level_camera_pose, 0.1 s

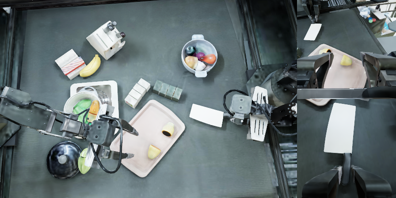R 264 762 171, -44 89 14, 19 -6 98, 15. L -45 645 72, 84 50 -18, -21 1 -98, 48. Camera 798, -1 96 29, 100 1 0
R566691293456589514519494598015 L489661268584550482479501402048

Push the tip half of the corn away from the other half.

R567694294457589516518491598000 L489661268584550482478501402049
